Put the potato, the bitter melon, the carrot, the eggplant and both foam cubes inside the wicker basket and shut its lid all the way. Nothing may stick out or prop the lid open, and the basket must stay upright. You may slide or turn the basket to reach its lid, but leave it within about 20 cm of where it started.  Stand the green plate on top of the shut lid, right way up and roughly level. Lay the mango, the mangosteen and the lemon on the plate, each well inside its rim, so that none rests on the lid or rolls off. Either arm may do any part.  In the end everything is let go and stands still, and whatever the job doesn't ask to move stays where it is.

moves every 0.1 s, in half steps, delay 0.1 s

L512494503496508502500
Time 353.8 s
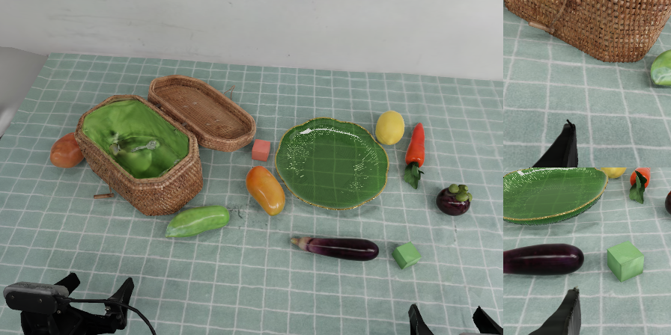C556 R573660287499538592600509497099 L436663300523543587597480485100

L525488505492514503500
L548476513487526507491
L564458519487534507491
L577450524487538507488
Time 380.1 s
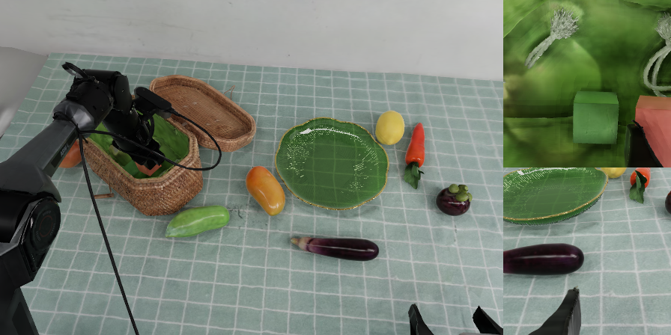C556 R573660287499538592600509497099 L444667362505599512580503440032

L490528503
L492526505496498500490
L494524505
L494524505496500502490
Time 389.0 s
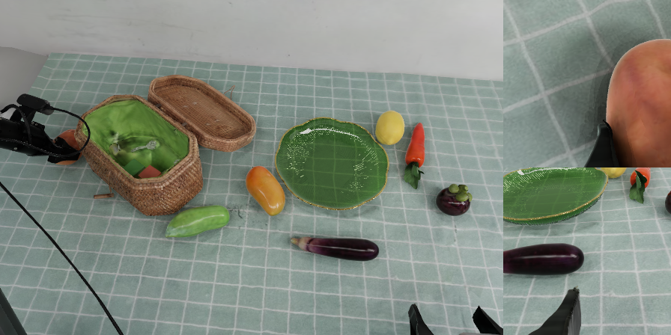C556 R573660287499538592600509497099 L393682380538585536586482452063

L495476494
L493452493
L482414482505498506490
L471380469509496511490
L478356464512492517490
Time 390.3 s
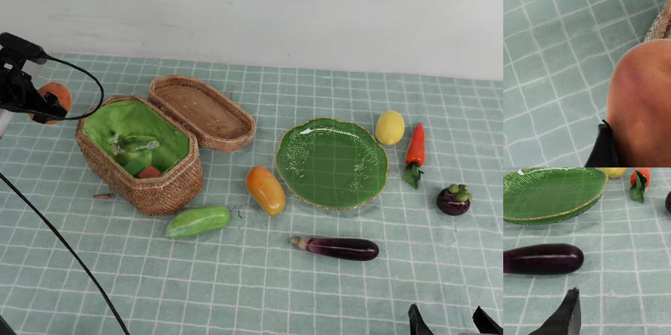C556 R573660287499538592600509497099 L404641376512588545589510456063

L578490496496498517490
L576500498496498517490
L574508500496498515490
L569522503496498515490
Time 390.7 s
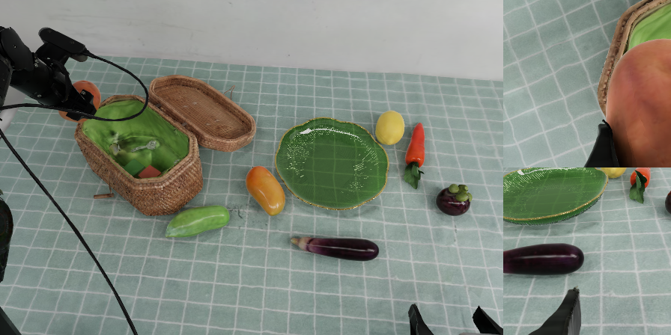C556 R573660287499538592600509497099 L418641376505591542588517455063

L563534503496498515490
L553554504496498515490
L543568505496498515490
L525578505495498513490
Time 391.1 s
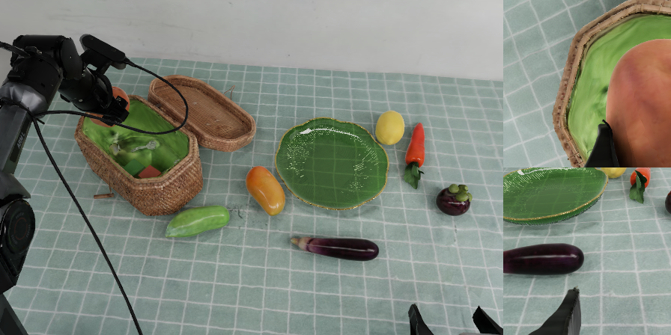C556 R573660287499538592600509497099 L429648377498592540586522454063

L513582507495500511490
L499584510497500508490
L491580511499500508490
L489556507
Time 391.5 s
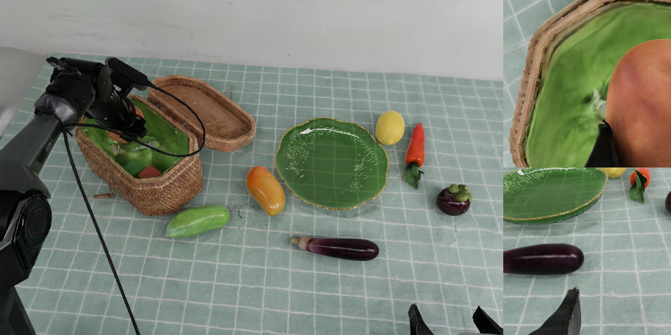C556 R573660287499538592600509497099 L431660378494592538585524454063

L489548507
L489542507
L489542507500500502490
L487538505
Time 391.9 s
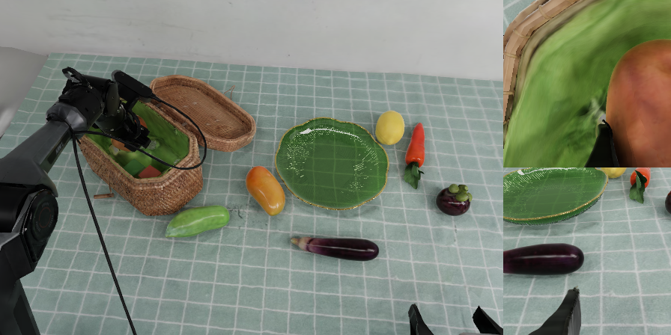C556 R573660287499538592600509497099 L431669380493592538585526453063

L488532503
L490526503
L492522501
L492520501
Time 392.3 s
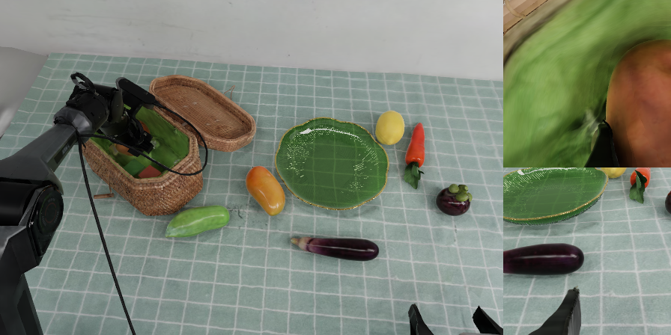C556 R573660287499538592600509497099 L431674381493592538584526453063

L492520499
L492520499
L492516499
L492510499
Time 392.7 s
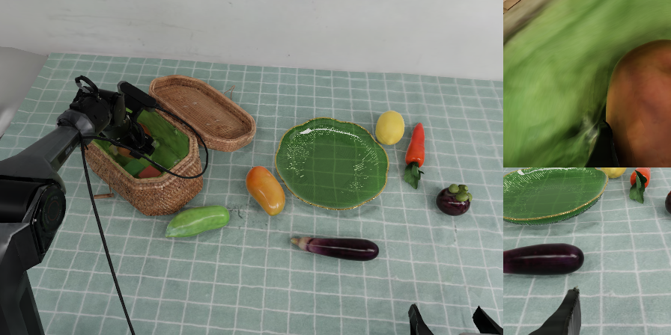C556 R573660287499538592600509497099 L431677381493592538585526453063

L492504497
L492502497498498502520
L492502497498498502520
L492502497498500502516
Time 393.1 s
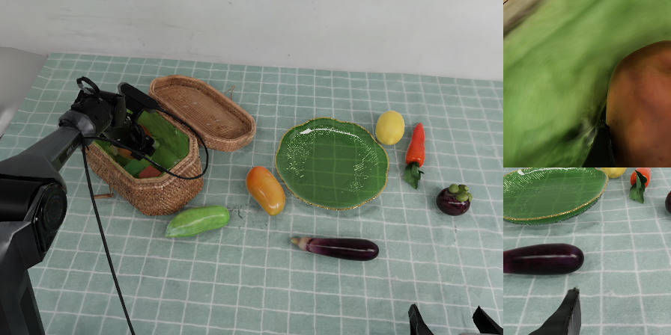C556 R573660287499538592600509497099 L430677381492592537585526454080

L494502497
L496502496
L496502496
L498502496
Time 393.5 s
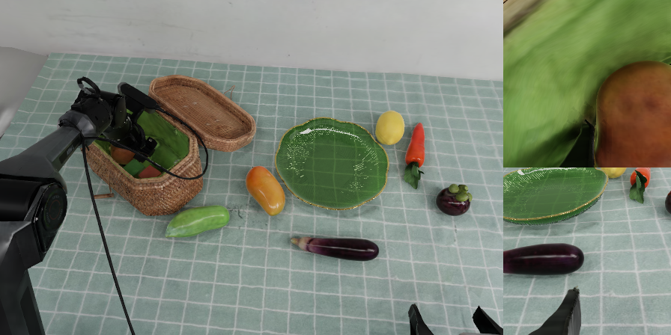C556 R573660287499538592600509497099 L430677381492592538585526453081

L498502496
hold
hold
hold
L503476492
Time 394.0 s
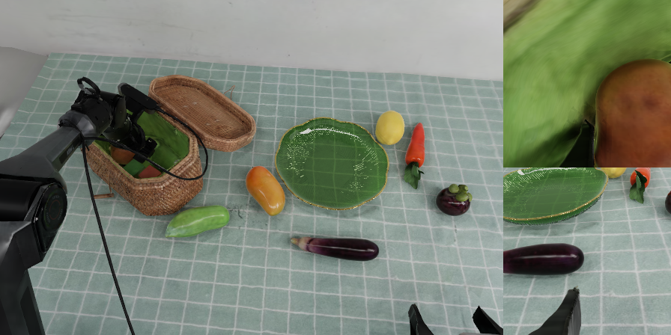C556 R573660287499538592600509497099 L430678381492593537584526453081

L508452485
L518412476
L527382471
L546370463504508500500
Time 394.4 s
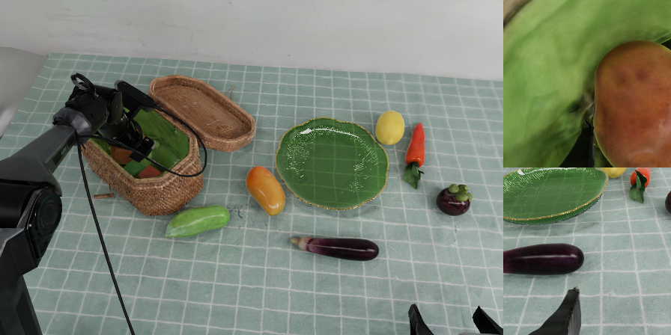C556 R573660287499538592600509497099 L430671377491593535584526453081

L558374456504514500500
L561398453502520502500
L562418455502522502500
L562434455502522502500
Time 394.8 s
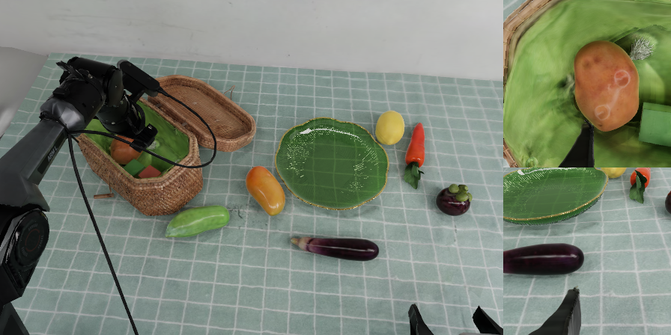C556 R573660287499538592600509497099 L439652369493593535579527445081

L563442453502522500500
L565452451502524500500
L567462447502526502500
L568478442500528502500
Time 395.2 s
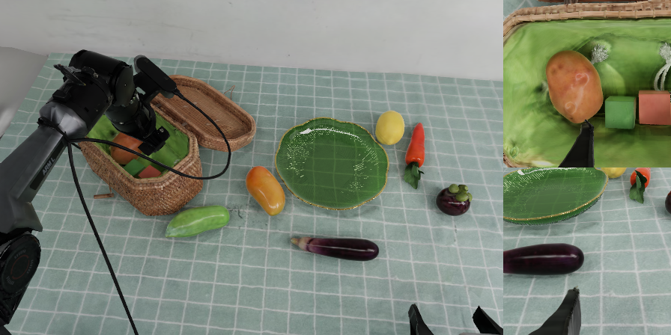C556 R573660287499538592600509497099 L448644361496593537571528436081

L570488440498528504500
L568496442499528506500
L568504442497528506500
L566512445497528506500
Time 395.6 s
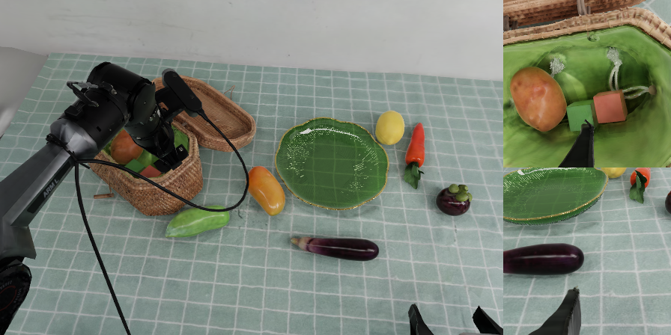C556 R573660287499538592600509497099 L459644352499593536559529425081

L566518445495528507500
L565524447493528509500
L561526451493528509500
L543518465495520507500
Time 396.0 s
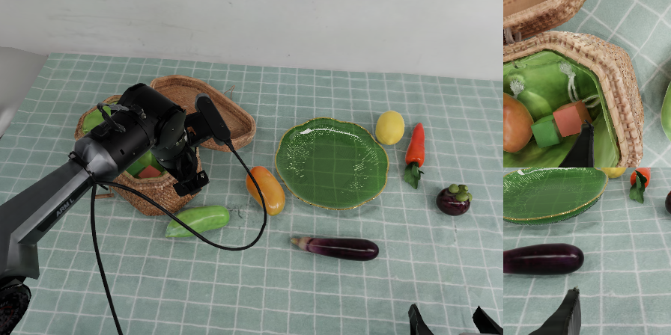C556 R573660287499538592600509497099 L469647344500595532547528416081

L533522472495516507500
L530526479495514507500
L530530479493514507500
L528528481494512505500
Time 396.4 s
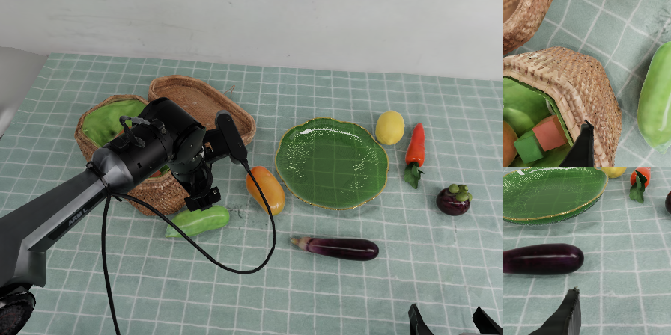C556 R573660287499538592600509497099 L474651339500596529537527411081

L521520486496508502500
L517516488496508502500
L517516492498508502500
L517516492496508502500
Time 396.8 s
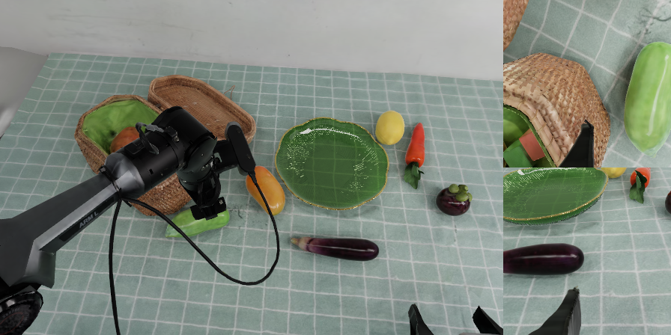C556 R573660287499538592600509497099 L476653337499596527534526409081

L519518492496508502500
L519516494498508502500
L517514494498506500500
L514510497
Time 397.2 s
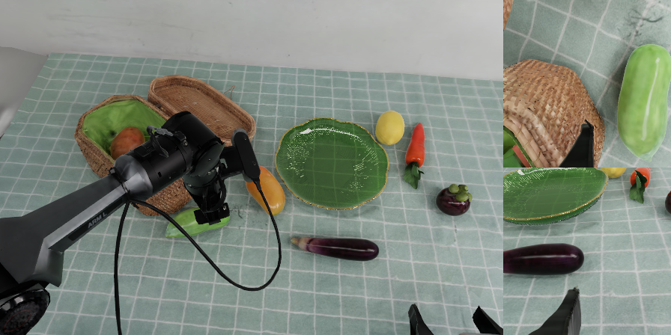C556 R573660287499538592600509497099 L478655336498597525530524408081

L512506499
L512504499
L512504499
L510504499
L510504499
L508502501
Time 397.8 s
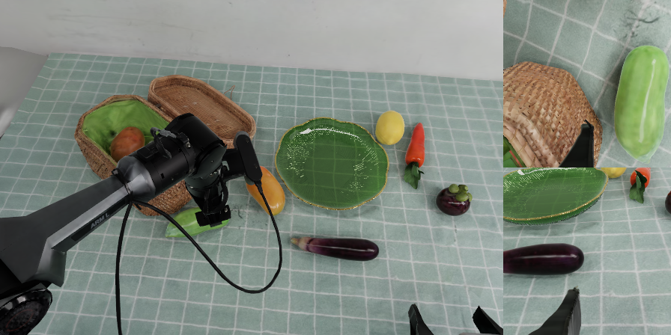C556 R573660287499538592600509497099 L478656335498597525529524407081

L506502501
L504500500
hold
hold
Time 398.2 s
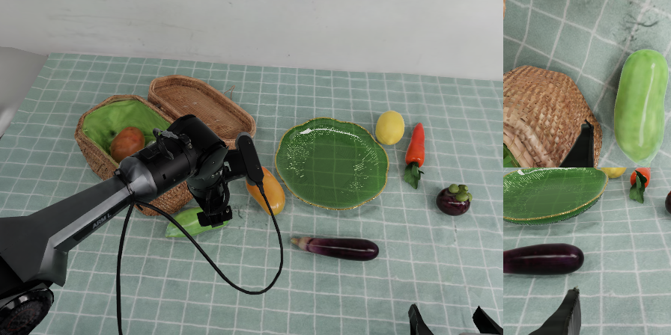C556 R573660287499538592600509497099 L479657335498597525528524407081

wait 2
L496520502496500504500
L492540503493500507500
L488562505487498511500
L485574506483498514500
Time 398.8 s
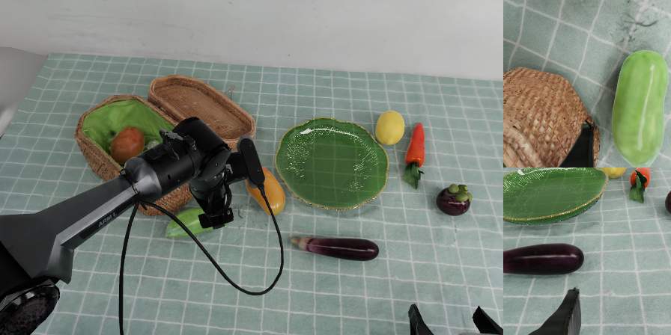C556 R573660287499538592600509497099 L479660335496597523528523407081

L483576508484498516500
L481570508485498514500
L485552506489498509500
L487540507491498509500
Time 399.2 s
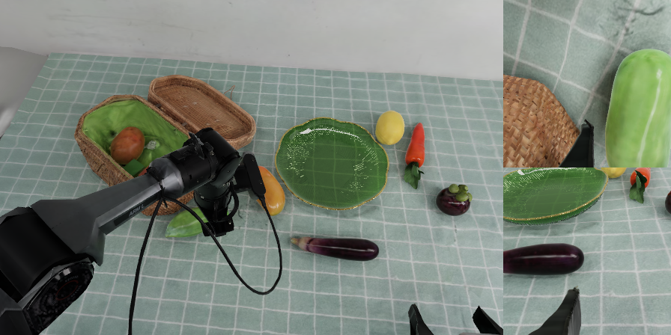C556 R573660287499538592600509497099 L477673336488598513527516405081

L487536505493498507500
L488532505493498507500
L489524507494498505500
L491518507
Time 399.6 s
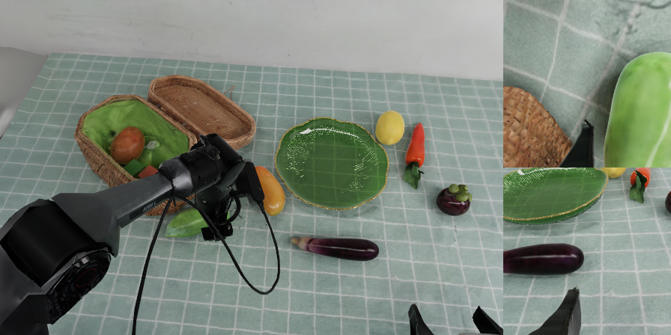C556 R573660287499538592600509497099 L476679335485598509527513405081

L493514509498500504500
L495512509498500504500
L493514509
L493512511498498504500
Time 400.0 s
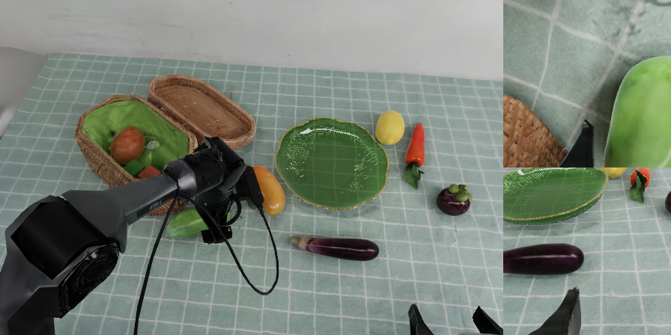C556 R573660287499538592600509497099 L475682335482598506527511404081

L493506511
L495502511500500502460
L495496511500500500460
L495494511500500500460
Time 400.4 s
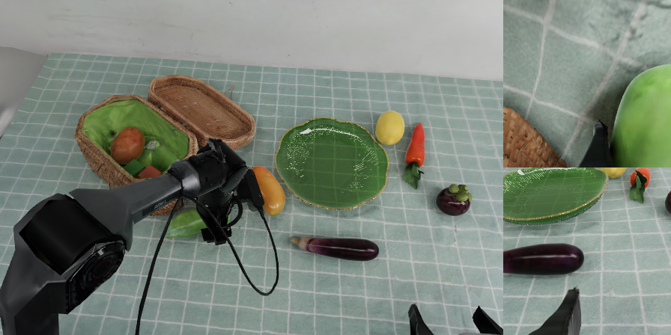C556 R573660287499539592600509497099 L475684335482598505527510404050

L495494509500500500460
L495494509502498500460
L497496506502498500460
L498498504
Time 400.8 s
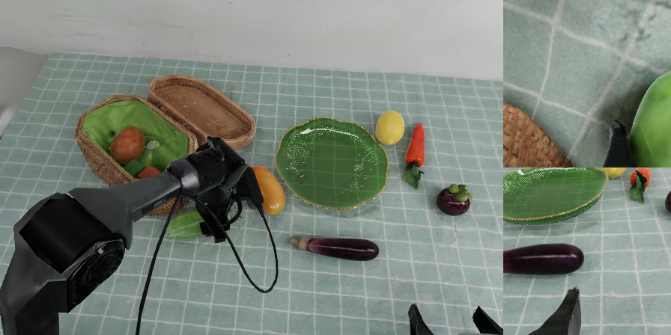C556 R573660287499539592600509497099 L475684336482598505527510404050

L498498502
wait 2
L500474500504502498490
L502450500509502493490
L511414493516498484490
L518390484520492478490
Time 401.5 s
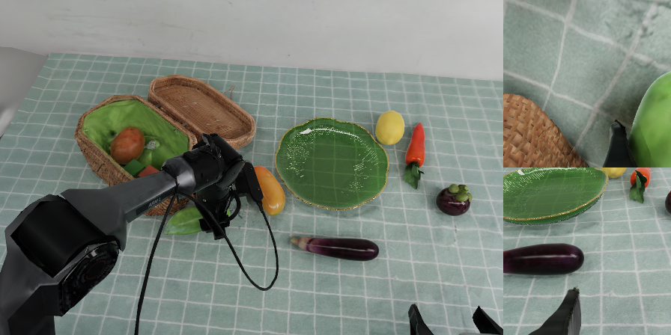C556 R573660287499539592600509497099 L476677338486598511528514405050

L518390478517482472490
L517402474513474470490
L510418479509466469490
L503426488507464467490
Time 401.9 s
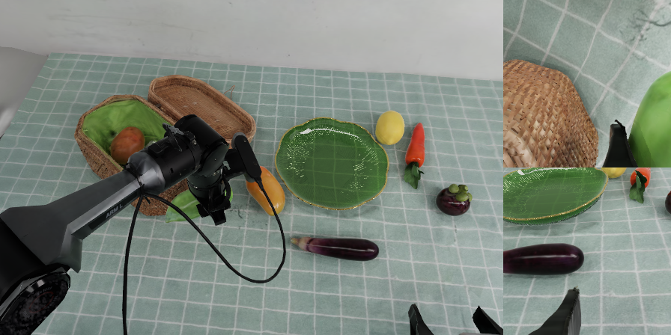C556 R573660287499539592600509497099 L478659337500598522541520411050

L494430499505462467490
L487432509503460468490
L482434520503458468490
L478436524503458468490
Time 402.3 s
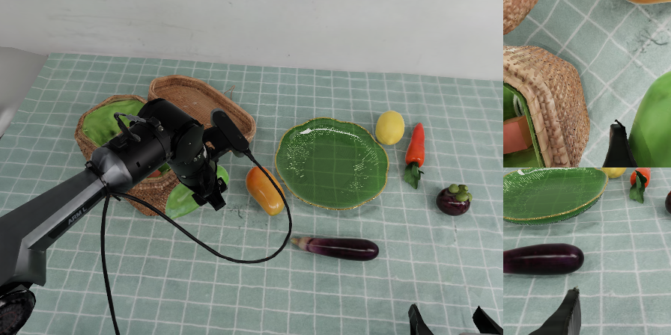C556 R573660287499539592600509497099 L477649338509596526559516421050

L473440531503458468490
L468442536503460468490
L462450542501460468490
L459454549501460468490
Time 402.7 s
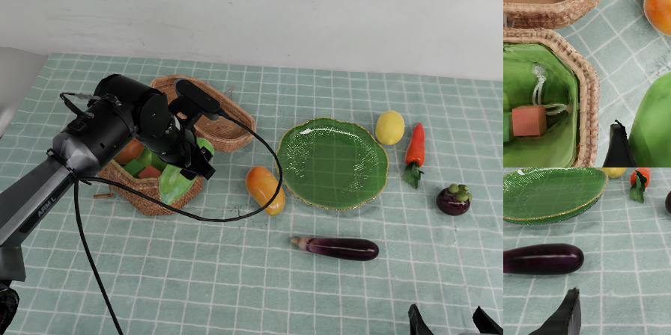C556 R573660287499539592600509497099 L471640345518593532578506437050

L455464553499460470490
L456472555497462470490
L454488557493464473490
L454498559491464473490
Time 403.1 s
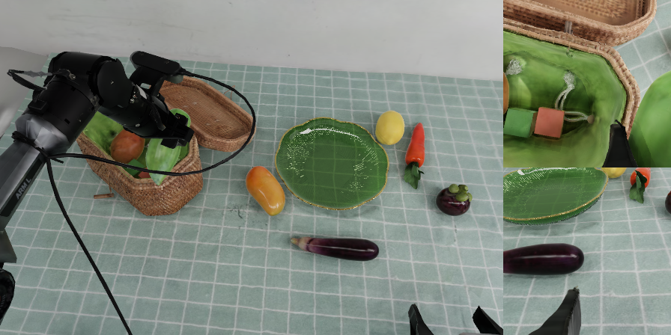C556 R573660287499539592600509497099 L462634355524589538590494456050

L454510557489466473490
L456518557487466473490
L459532553485466473490
L463542548481468474490
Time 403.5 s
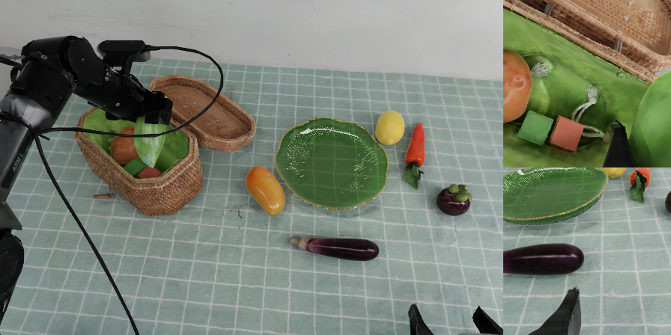C556 R573660287499539592600509497099 L453636365528588538595481476050

L471558533477472476490
L478570524476474478490
L493578507472480483490
L502582498470484485490
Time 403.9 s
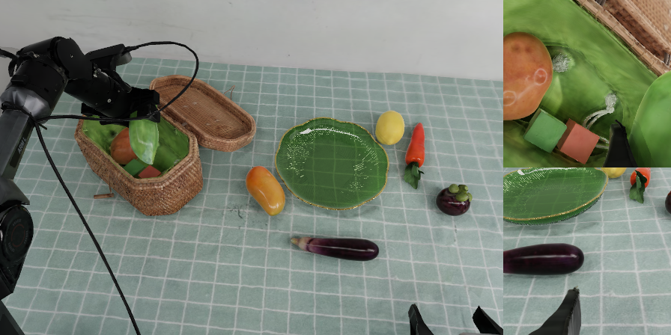C556 R573660287499539592600509497099 L447645371531589533595469495050

L515586490471490489490
L523586486471494491490
L521564486479496492490
L523554487483500494490
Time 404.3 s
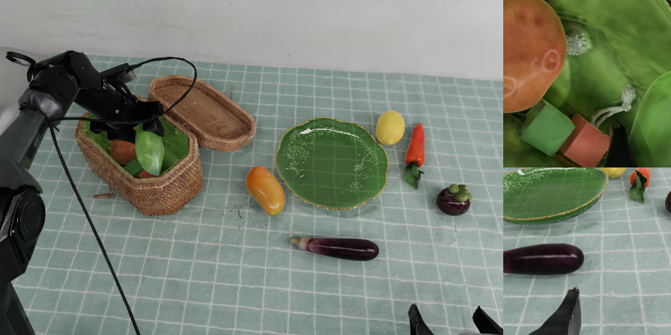C556 R573660287499539592600509497099 L447659371533592521594466506050

L527548491485500494490
L527546493487502495490
L525542493489500495490
L521534494491500495490
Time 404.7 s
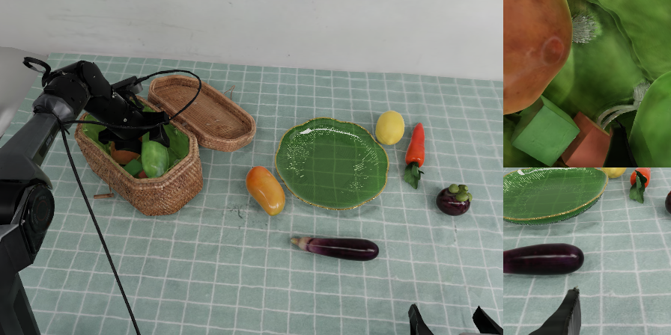C556 R573660287499539592600509497099 L449666370533593515593465507050

L518528496493500495490
L516526496494500497490
L515524494494502497490
L515524494496502496490
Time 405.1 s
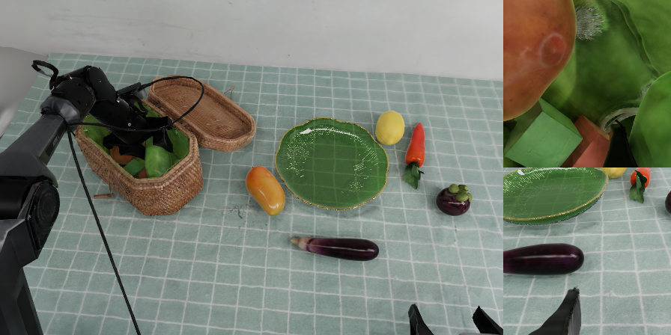C556 R573660287499539592600509497099 L449670370534593513593465508050

L514524497
L514518497496502496490
L513514495
L513508495
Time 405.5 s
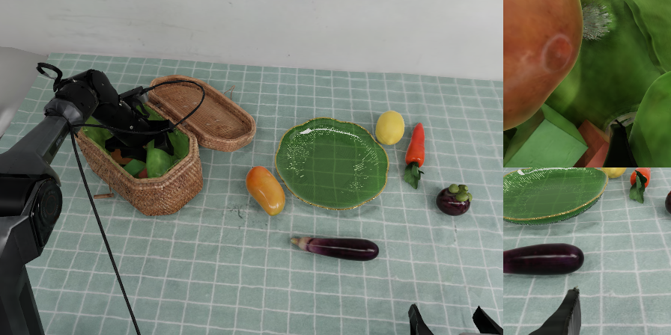C556 R573660287499539592600509497099 L449672370534593512593465508050

L513504495498500496518
L513502495498500496518
L513502495498500496515
L512504495
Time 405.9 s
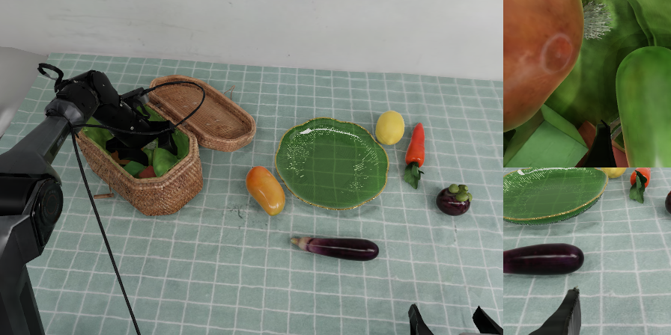C556 R573660287499539592600509497099 L450672370535593511593464509066

L510504495
L506504495
L502504496
L500504498
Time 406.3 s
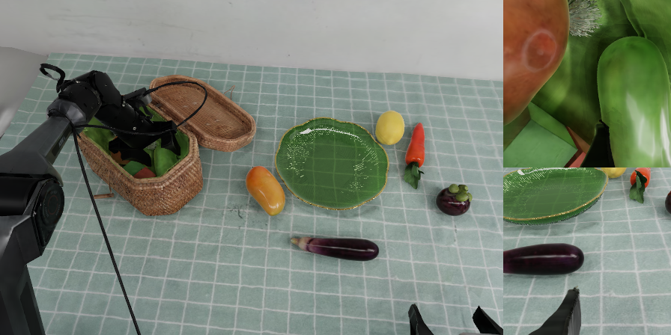C556 R573660287499539592600509497099 L451672370535593511593464508066

hold
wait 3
L494478505506500501500
L489456509510498501500
L483430514516494500500
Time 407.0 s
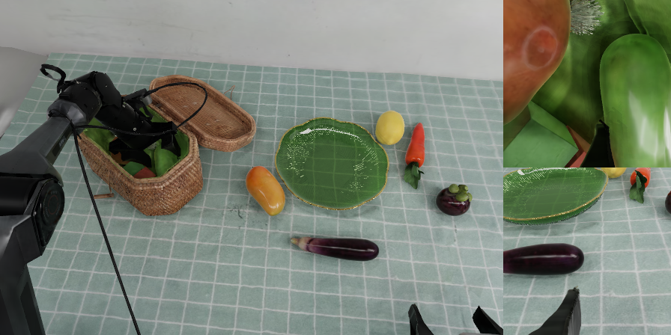C556 R573660287499539592600509497099 L451672370536593511593464508066

L478410518522492500500
L483388512528498501500
L490374499532504503500
L514384482531516505500
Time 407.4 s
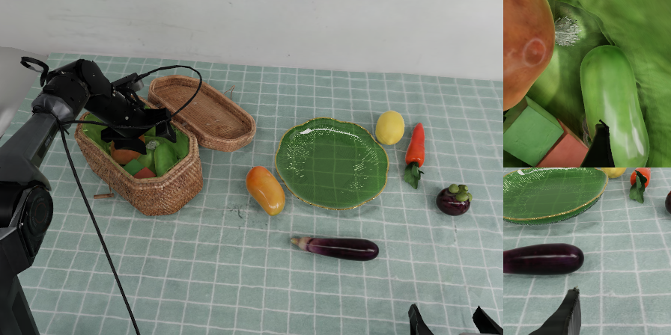C556 R573660287499539592600509497099 L450660371536591521592462506066

L533404472529526509500
L552436464521534512500
L564460461518538514500
L568474460514540515500
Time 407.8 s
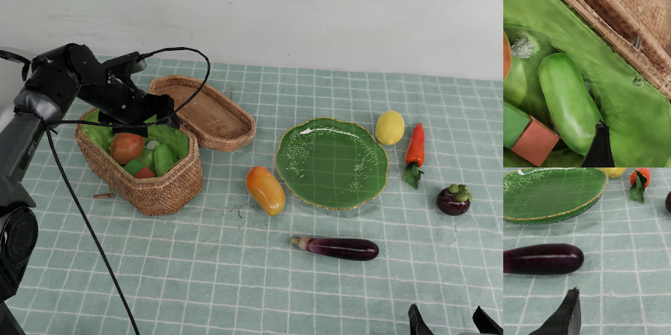C556 R573660287499539592600509497099 L458645366537588529593465486066

L570482460514540515500
L570486460514540515506
L570490460512538517506
L570490462514538517505
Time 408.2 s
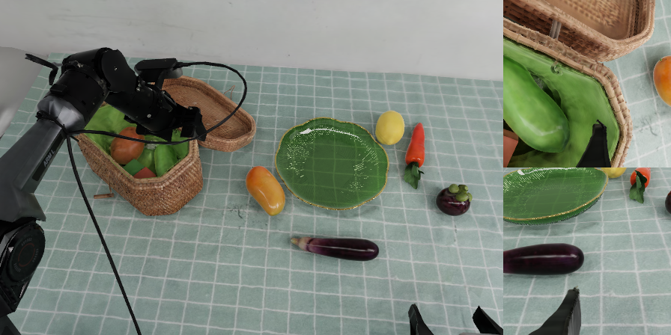C556 R573660287499539592600509497099 L471644359538589525589472464071

L571492464514538515500
L571492464513538513500
L571492466515538512500
L571494468515536512500
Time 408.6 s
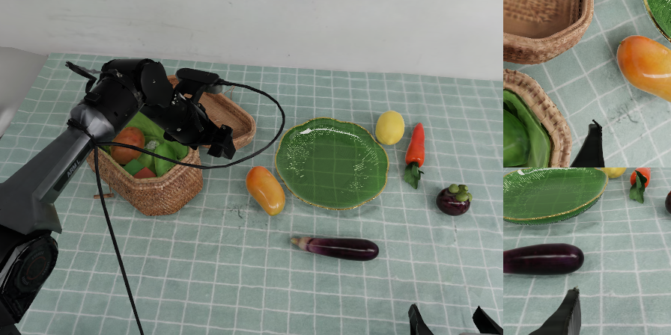C556 R573660287499539592600509497099 L484644352537591521581479445073

L571496470515536512500
L572498474515536512500
L574500474515536512500
L573502472517536512500
